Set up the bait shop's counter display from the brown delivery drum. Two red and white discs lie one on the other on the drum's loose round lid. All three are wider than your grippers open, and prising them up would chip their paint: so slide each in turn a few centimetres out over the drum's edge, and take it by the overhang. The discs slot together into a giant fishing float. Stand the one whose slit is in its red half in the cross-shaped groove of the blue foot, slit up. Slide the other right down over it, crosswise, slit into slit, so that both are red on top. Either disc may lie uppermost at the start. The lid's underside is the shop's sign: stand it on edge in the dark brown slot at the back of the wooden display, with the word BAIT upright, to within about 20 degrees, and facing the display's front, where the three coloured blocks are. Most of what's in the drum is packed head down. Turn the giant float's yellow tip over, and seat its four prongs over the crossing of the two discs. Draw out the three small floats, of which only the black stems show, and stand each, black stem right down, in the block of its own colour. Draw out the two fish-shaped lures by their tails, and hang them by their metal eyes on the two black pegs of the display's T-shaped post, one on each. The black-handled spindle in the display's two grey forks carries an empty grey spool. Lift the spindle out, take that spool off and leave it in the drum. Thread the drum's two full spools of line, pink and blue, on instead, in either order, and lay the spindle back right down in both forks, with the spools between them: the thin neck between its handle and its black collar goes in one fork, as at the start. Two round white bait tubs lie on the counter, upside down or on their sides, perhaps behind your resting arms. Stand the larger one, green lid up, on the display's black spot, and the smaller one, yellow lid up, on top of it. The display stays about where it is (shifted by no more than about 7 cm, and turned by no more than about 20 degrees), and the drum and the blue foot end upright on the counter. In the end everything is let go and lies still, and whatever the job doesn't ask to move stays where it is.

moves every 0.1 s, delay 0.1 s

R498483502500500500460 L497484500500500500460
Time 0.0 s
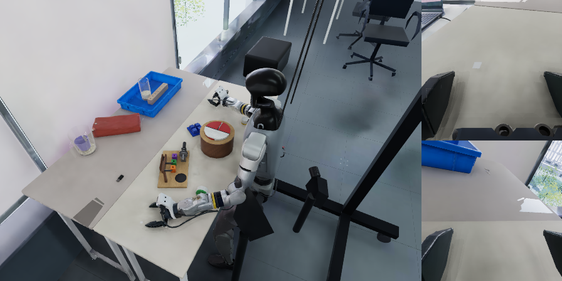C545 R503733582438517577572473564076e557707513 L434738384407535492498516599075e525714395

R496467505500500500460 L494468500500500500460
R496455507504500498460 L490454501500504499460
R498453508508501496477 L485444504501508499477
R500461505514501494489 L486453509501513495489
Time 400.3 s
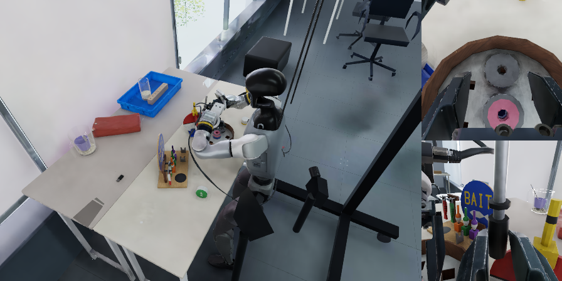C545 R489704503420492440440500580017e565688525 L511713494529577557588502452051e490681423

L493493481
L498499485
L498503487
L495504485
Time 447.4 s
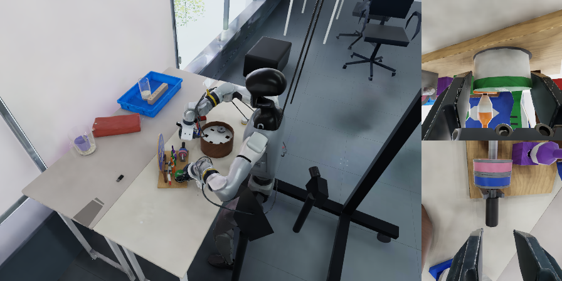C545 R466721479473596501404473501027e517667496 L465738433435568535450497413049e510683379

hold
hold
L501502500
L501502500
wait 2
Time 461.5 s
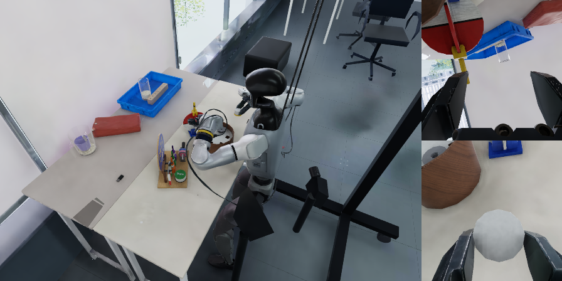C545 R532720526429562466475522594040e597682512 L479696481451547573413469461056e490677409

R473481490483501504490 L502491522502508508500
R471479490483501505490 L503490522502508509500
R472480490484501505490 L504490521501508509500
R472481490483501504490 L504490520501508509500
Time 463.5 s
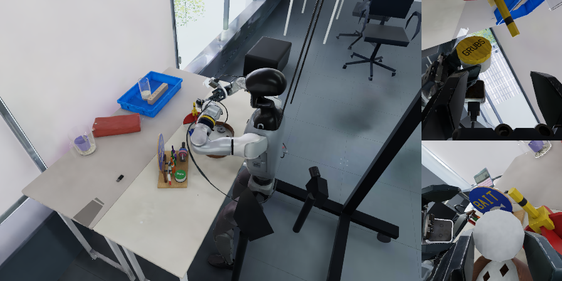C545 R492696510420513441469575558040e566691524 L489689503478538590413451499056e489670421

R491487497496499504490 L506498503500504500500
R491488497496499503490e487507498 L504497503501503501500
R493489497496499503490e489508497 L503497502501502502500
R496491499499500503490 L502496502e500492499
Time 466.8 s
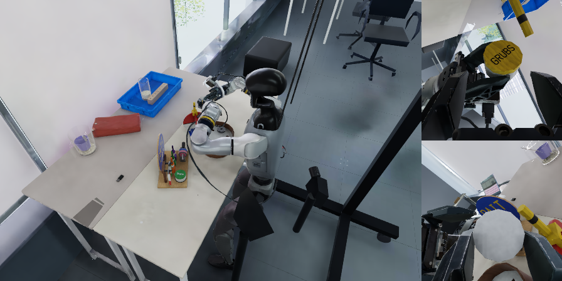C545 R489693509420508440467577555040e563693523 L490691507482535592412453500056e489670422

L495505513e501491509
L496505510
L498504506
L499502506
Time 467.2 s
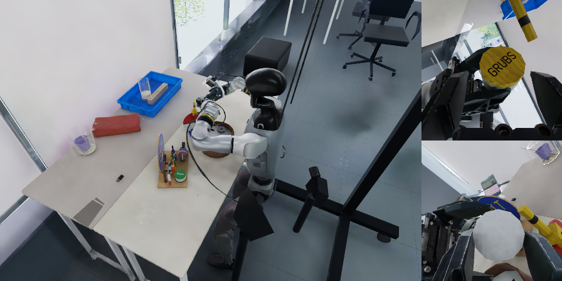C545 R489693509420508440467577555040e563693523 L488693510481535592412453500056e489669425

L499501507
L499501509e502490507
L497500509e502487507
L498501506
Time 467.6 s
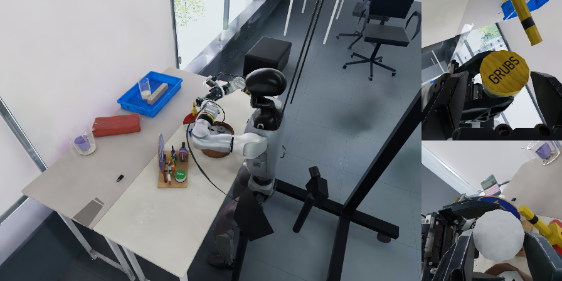C545 R489693509420508440467577555040e563693523 L488692513481534592413451500056e490668426

L498503502
hold
hold
hold
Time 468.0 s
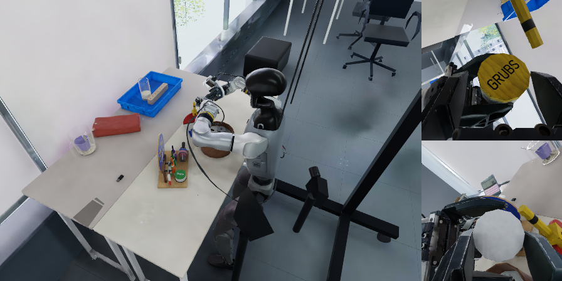C545 R489693509420508440467577555040e563693523 L487693513481535592412452500056e490666427

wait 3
L500499501501500500460
L500499500501500500460
L500500500500500500460
L501500500500500500460
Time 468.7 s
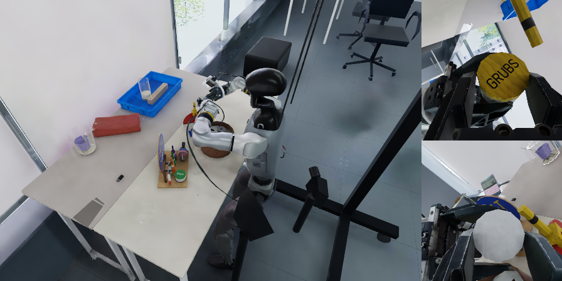C545 R489693509420508440467577555040e563693523 L487693513481535592412452500041e490666427

L500500500500500500460
L501500500500500500460
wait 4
R499500500500500500517
R499500500500500500517
R500500500500500500515
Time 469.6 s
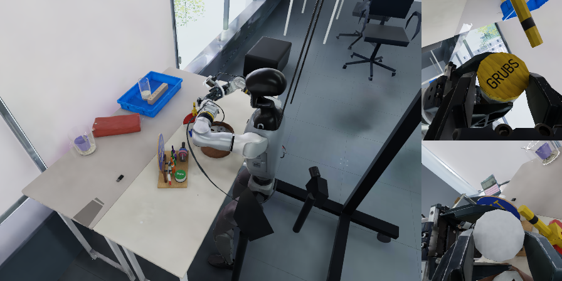C545 R489693509420508440466577555055e563693523 L487693513480535592412452499041e490666427

R500501500
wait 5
R502501501
R504501503
R505500504
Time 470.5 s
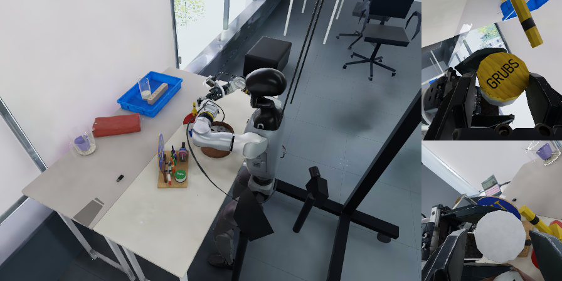C545 R490693509420507440466577554056e564693523 L487693513480535592412452499041e490666427

R506500505
R507501507 L500502495501497492490e500495495
R509501508 L500505490502495484490e498498490
R510500509 L501508486502494478490
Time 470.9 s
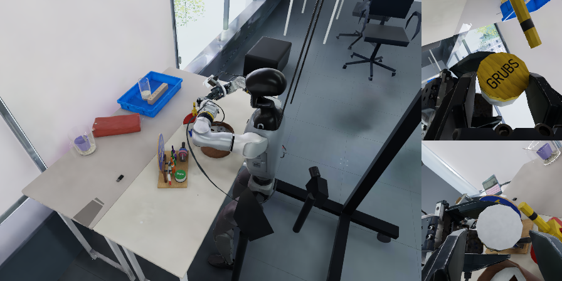C545 R492693511420507440466577554056e566692524 L487694511480535591408462495041e490666425

R511500510 L503508486502494477490
R511500510 L504507486503494477490
R511501510 L505505487504494477490
R511501510 L505504487503494477490
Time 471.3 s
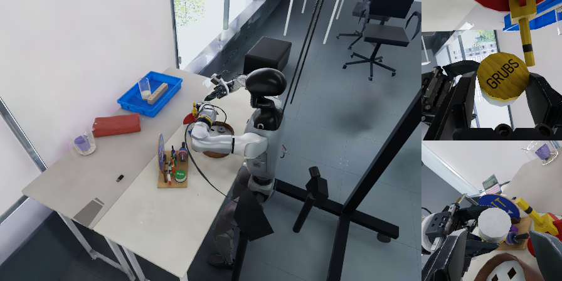C545 R496692514421507440466577554056e568690524 L488697506483538591402488486041e489668420

R511501510 L505503487503494477490
R507500508 L505503487503494476490
R504500505 L505504487504494476490
R501501503 L505503487504493476490
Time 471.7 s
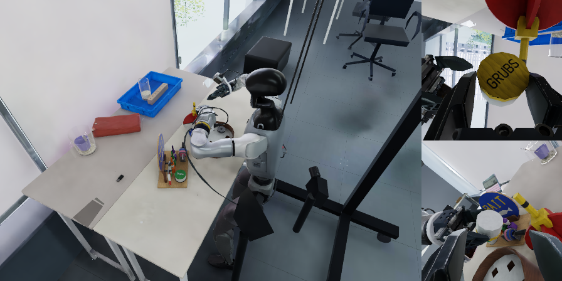C545 R498692515421507440466577554056e570689524 L489698501485539591404515478041e489672414

R501501502 L505502487504493477490
R501501502 L505501487504493477490
R500501502 L504501487504493477490
R500501502 L504502487504493477490
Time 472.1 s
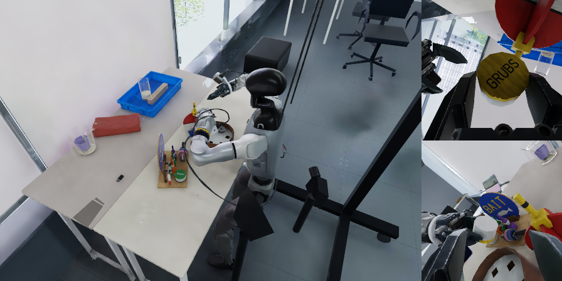C545 R498692515420507440466577554056e570689524 L490699497487539591412538471041e490674409

R500501502 L504501487504493477490
R500501502 L503501486505493477490
R500501502 L503500486505493476490
L503501486505492476490
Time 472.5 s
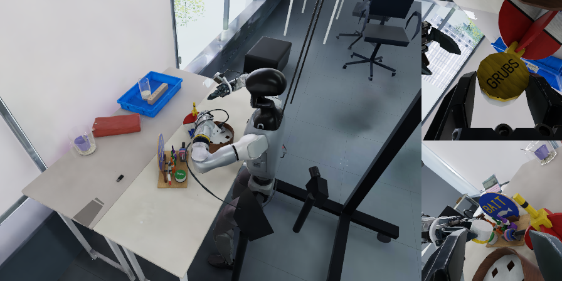C545 R498692516420507440466577554056e570689524 L490699491487537592431563465041e492677402

L503500487505492477490
L501500486505492477490
L500500486505492478490
L500501485505491477490e510510483
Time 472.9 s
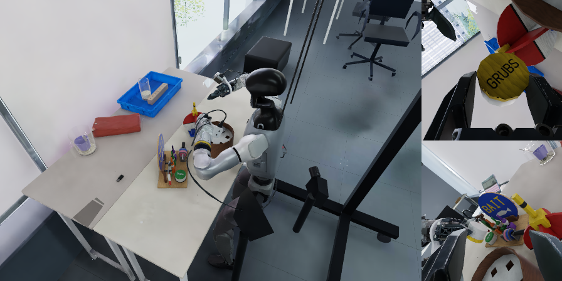C545 R498692516420507440466577555056e570689524 L489699486486536592454580462041e495680396

L501501485505491477490e511510483
L499500485506491478490
L497499484506490479490
L498501484506490478490
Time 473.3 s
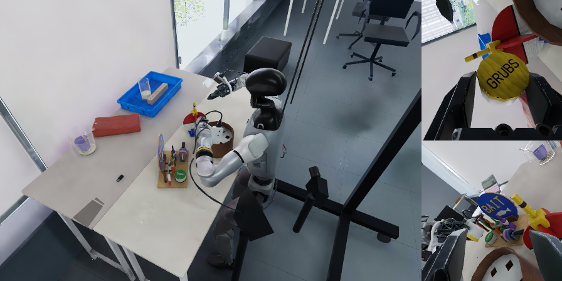C545 R498692516420507440466577555056e570689524 L488699481483534593480591463041e499681390

L498501483506490478490
L497502483506490478490
L496502482505490478490
L496503482505489479490
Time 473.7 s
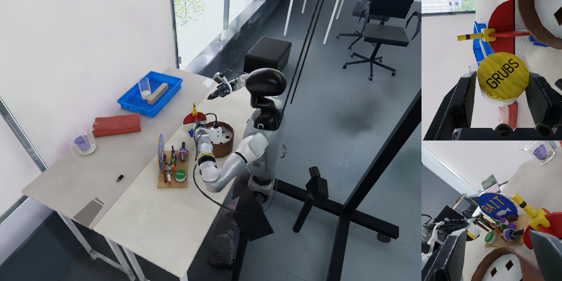C545 R498692516420507440466577555056e570689524 L485699474478533592508595468041e503680385

L496503482506489479490
L496504481506489479490
L495504481506488478490
L495505480506488479490
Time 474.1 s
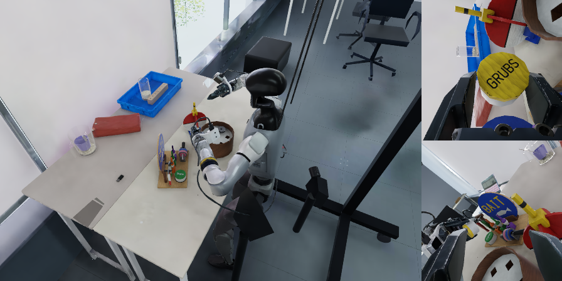C545 R498692516420507440466577555056e570689524 L481700467471533590534591478041e508677380

L495506480506488479490
L495506480506488479490
L493506479506487479490
L492507478506486479490
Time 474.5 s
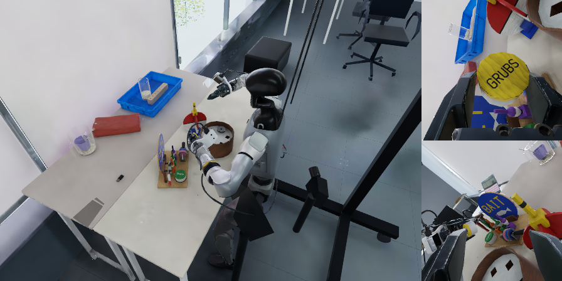C545 R498692516420507440466577555056e570689524 L479702461466534587553584488041e511673377

L492508477506486479490
L492509477506486479490
L492509477506486479490
L492510477506486479490
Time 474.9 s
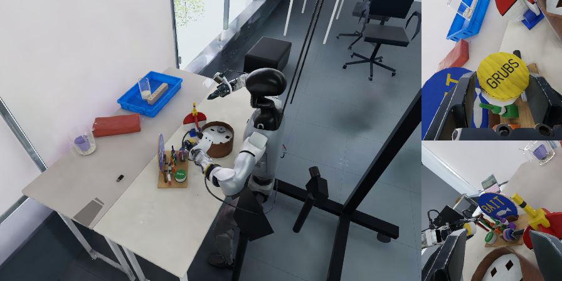C545 R498692516420507440466577555056e570689524 L476704453460537584571570504041e514668376

L492512476506485479490
L491513475506485479490
L492514474506485479490
L492515474505485478490
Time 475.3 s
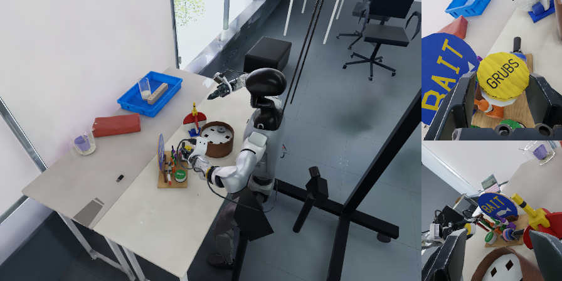C545 R498692516420507440466577555056e570689524 L472707444455541579584549523041e516664376

L493516475505485478490
L493517475505485478490
L493518475505485478490
L493519475504486478490
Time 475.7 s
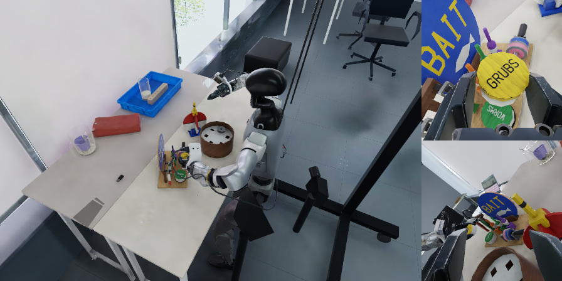C545 R498692516420507440466577555056e570689524 L469711438453547575588530537041e517663376

L493520475504486478490
L493523481503488481490
L494524487502490485490
L495523493501493488490
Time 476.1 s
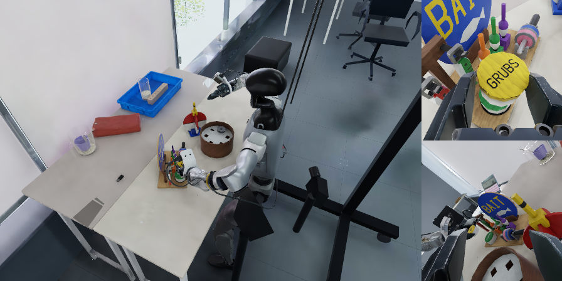C545 R498692516420507440466577555056e570689524 L466717433454552572586508550041e517665375

L497516493500495492490
L498513496499497495490
L499511498499498497490
L499512501
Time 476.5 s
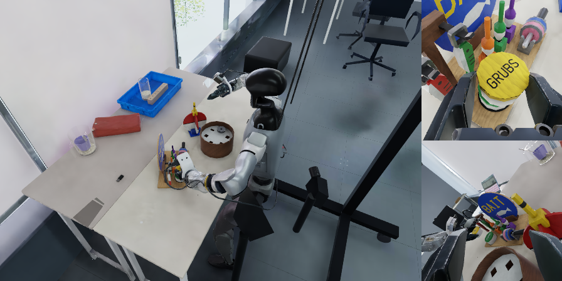C545 R498692516420508440466577555056e570689524 L465720434454553571585503552041e516669375

L499512500
L499512500
L499511500
L500509498
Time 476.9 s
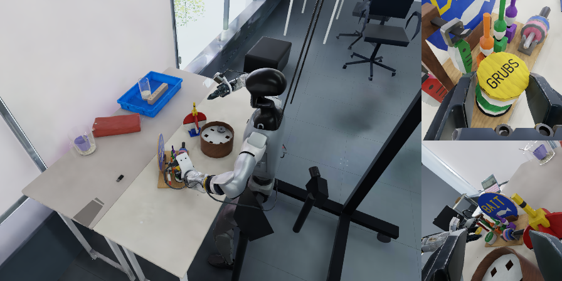C545 R498692516420508440466577555056e570689524 L464722435454553571585503553041e515671375

L501507497
L502505496
L502505496
L502505496
